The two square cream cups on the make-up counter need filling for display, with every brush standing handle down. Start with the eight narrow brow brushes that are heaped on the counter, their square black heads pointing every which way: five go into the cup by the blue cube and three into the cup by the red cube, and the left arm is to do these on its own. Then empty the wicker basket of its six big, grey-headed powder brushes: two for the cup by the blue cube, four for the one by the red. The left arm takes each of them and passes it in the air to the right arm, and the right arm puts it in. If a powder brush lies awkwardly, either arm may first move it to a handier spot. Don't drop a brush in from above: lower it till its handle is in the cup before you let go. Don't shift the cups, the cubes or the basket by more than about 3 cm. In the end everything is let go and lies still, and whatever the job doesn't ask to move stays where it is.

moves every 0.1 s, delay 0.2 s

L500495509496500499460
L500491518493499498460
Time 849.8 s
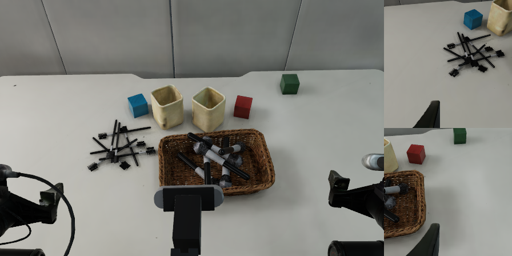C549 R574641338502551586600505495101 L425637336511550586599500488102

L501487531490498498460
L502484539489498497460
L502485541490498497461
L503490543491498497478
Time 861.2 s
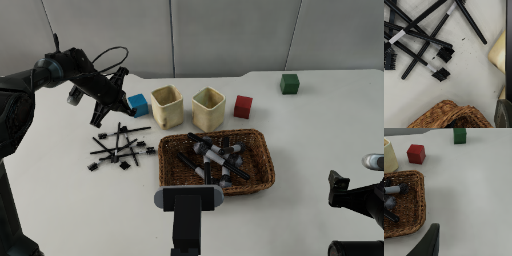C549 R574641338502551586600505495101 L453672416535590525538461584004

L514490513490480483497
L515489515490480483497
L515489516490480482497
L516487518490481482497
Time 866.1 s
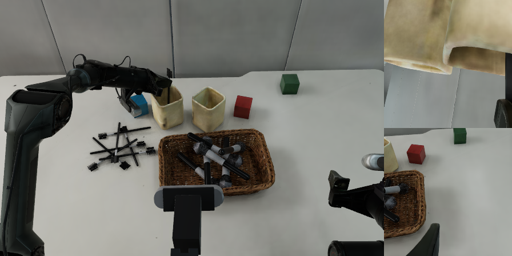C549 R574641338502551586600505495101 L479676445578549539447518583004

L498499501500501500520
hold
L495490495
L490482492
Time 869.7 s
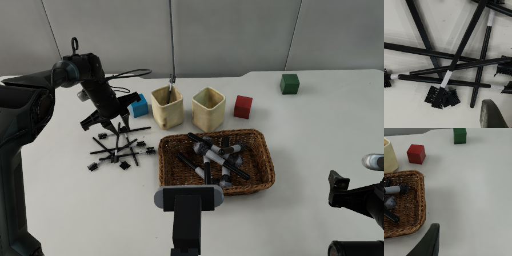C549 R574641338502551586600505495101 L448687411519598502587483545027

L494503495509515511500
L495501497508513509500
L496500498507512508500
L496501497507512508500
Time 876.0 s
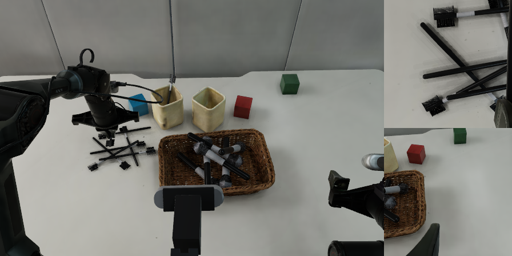C549 R574641338502551586600505495101 L443686406497598518600502506004

L509489509499483489497
L510487510498480487497
L511487511497478486497
L511487511497478486497
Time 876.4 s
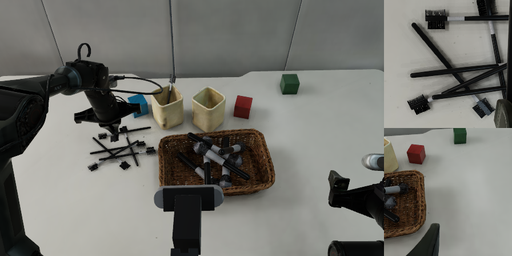C549 R574641338502551586600505495101 L445682409503598518598494517004

L512489510496478486497
L512491510495478485497
L512492510494478485497
L512491511494478485497
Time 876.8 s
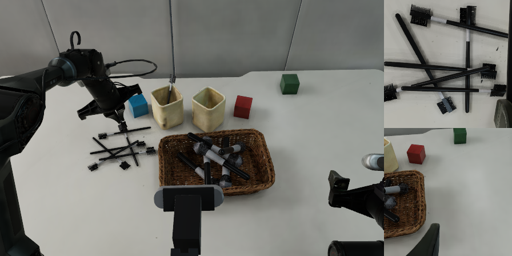C549 R574641338502551586600505495101 L449676413514597519589479540004

L512491511494478485497
L512491511493478485497
L512491511493479484497
L512490511492479484497
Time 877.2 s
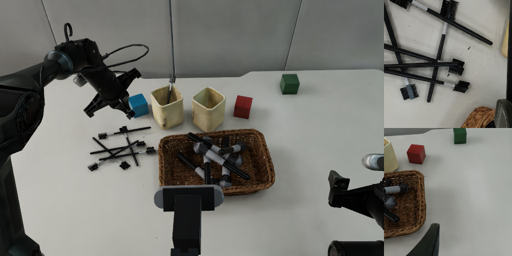C549 R574641338502551586600505495101 L453671417525595520573468560004

L512490512492479484497
L512490512492480483497
L512491512492480483497
L513491512491481483497
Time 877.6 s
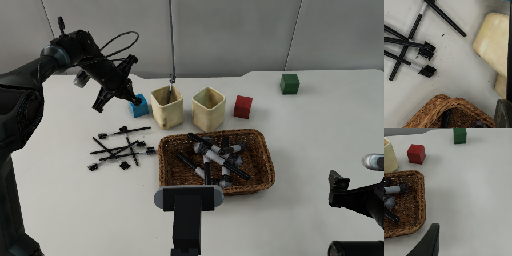C549 R574641338502551586600505495101 L457666421537590522552461576004

L513490512491481483497
L513490513490481482497
L513490513490481482497
L513490513490482482497
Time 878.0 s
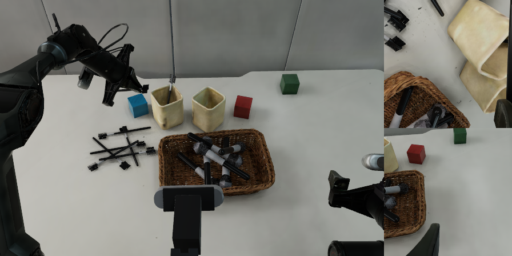C549 R574641338502551586600505495101 L461661425548584525527459587004

L513489513490482482497
L513489513489483481497
L512489515489483481497
L512488516489483480497
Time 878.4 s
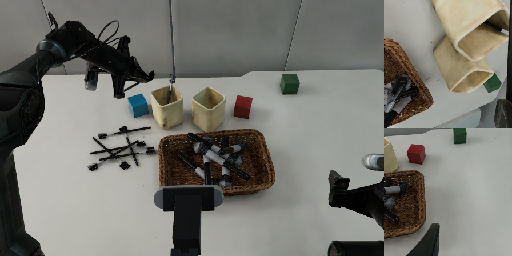C549 R574641338502551586600505495101 L465656429559576528502464593004

L512488515489483480497
L512488516489484480497
L512488517489484480497
L511488518489485480497
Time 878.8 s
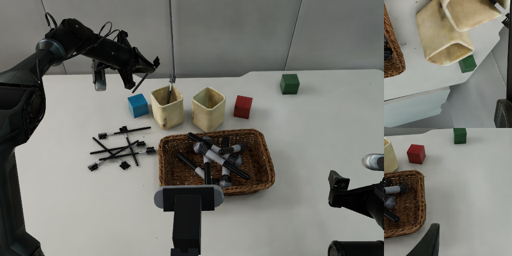C549 R574641338502551586600505495101 L470651432569566531480477595004

L511487518489485479497
L511487519488485479497
L511487519488486479497
L511492517488487480497
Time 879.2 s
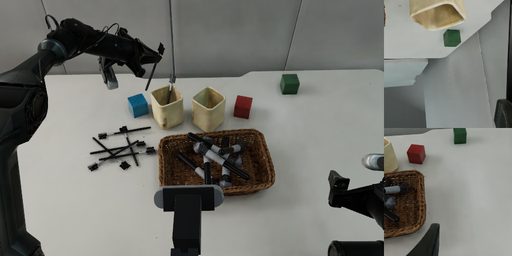C549 R574641338502551586600505495101 L474645436577553535462493592004

L510497516489489481497
L507513513492492487497
L505528509494495492497
L503542505496497496497
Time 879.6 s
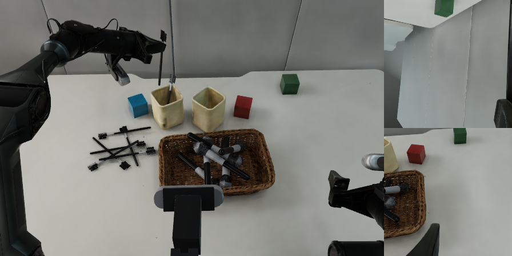C549 R574641338502551586600505495101 L478641441582541541451511587004

L502550503497498499497
L501553502
L501552502
L502539501
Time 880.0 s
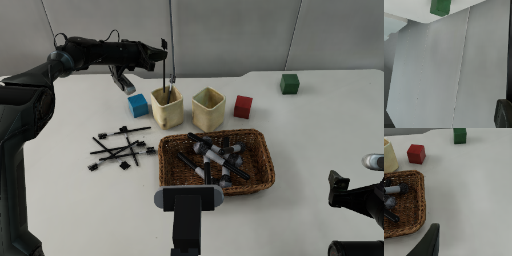C549 R574641338502551586600505495101 L478651443582538543449516584004

L502535501
L502533500
L502533500
L502530499
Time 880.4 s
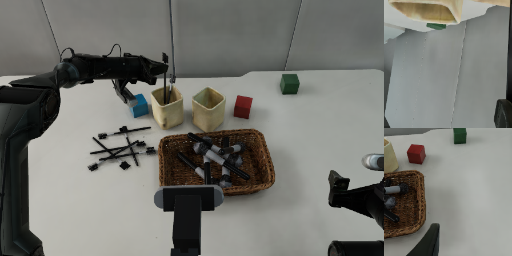C549 R574641338502551586600505495101 L478661443582538543448516584004

L502527499
L502524498
L502522498
L501521498
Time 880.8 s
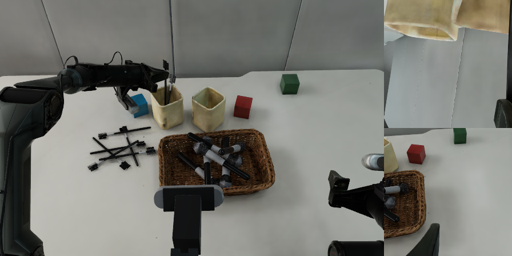C549 R574641338502551586600505495101 L478667443582538544448516584004

L501521498
L502521498
L501524497
L501523497497500501497
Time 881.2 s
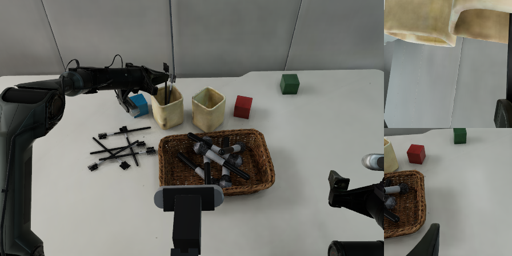C549 R574641338502551586600505495101 L478670444582537544448515584004

L501518497497500500497
L501513497
L501511497
L501511497
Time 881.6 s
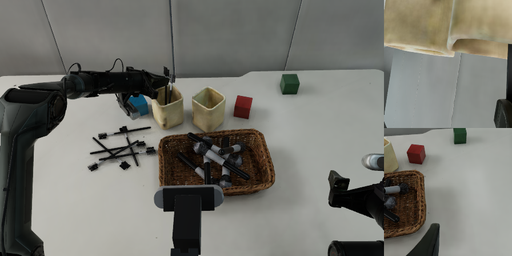C549 R574641338502551586600505495101 L478673444582537544448516584004

L501511497
L501510497
L501506498
L501502499
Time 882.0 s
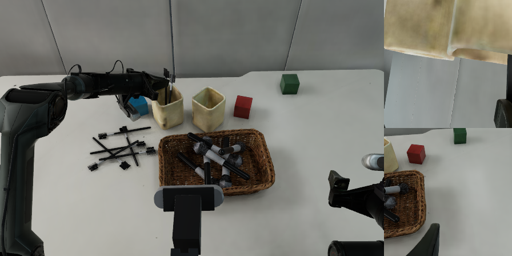C549 R574641338502551586600505495101 L478675443582538543448517584004

hold
hold
hold
L501499500500501500529
L501499500500501500529
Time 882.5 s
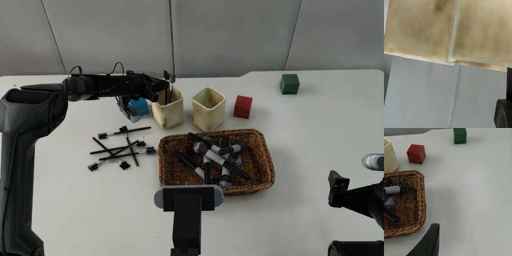C549 R574641338502551586600505495101 L478676443582538543448518583004

L501498500500500500520
L500498500
L493490496
L486482492
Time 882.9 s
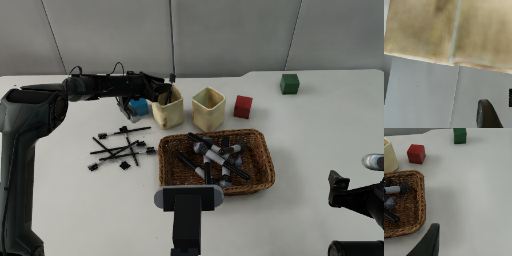C549 R574641338502551586600505495101 L478676443582538543448518584032

L475478487500502504500
L465476483499504507500
L469483487499503507500
L469499487498505512494
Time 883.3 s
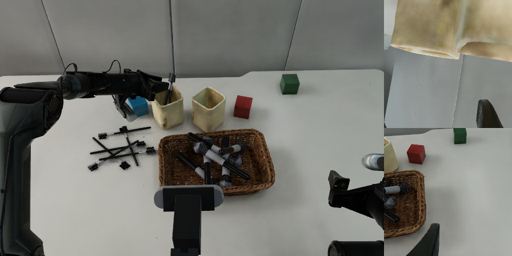C549 R574641338502551586600505495101 L475672440582540541449517584032

L468514487496507517494
L466523486495509521500
L464523488496510523500
L462523489496510523500
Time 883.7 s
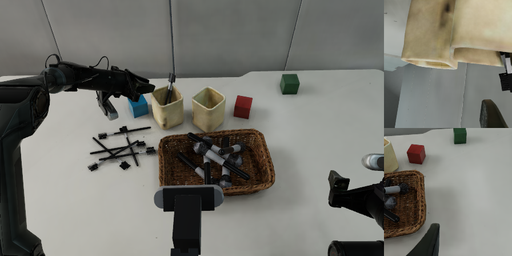C549 R574641338502551586600505495101 L466672436578552534453512587027

L462525489496510523500
L462528489495510523500
L462530488495510524500
L462530488495510524500
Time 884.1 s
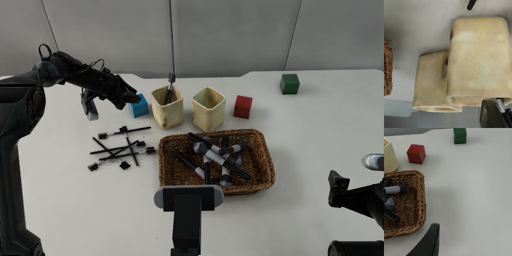C549 R574641338502551586600505495101 L455679432566571523462505593027

L463528489495509523500
L472520493496506516500
L476517494497505514500
L478514495497504512500
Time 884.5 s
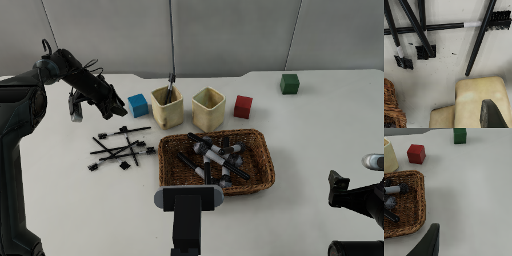C549 R574641338502551586600505495101 L444687428549586512473502596027

L479514495498504512500
L482512495498504511500
L488509497499503508500
L491507497499502506500
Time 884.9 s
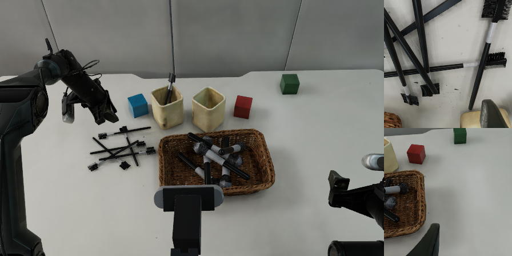C549 R574641338502551586600505495101 L438692426538592507478501598027

L492506498499502505500
L491507498499502506500
L490508498498502506500
L490507497498502506500
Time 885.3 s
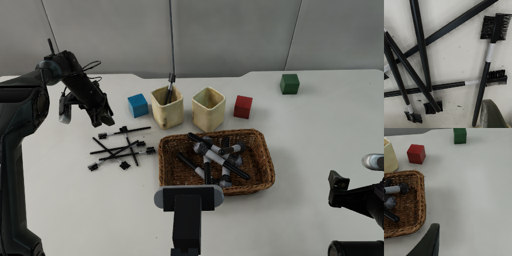C549 R574641338502551586600505495101 L435694425532595505481501598027

L492506498499502505500
L494503499500502504500
L496502499
L498502500
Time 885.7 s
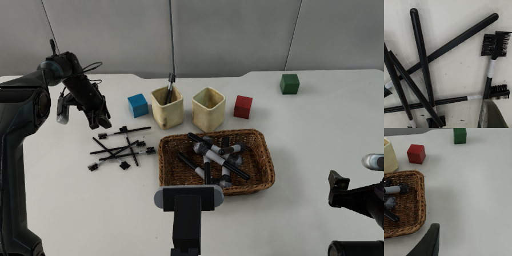C549 R574641338502551586600505495101 L433695425527596503483501599027

L498502500
L498501500
L498501500
L498501500
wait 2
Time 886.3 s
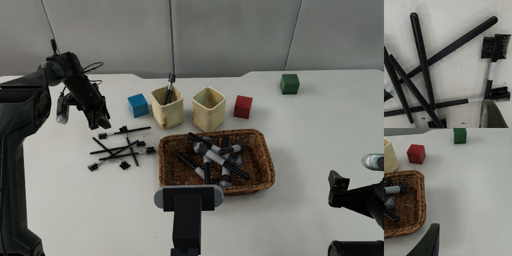C549 R574641338502551586600505495101 L433696425526596503484501599027

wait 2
L503508500
L506516500499499500500
L509524500
L510529500
L509528501
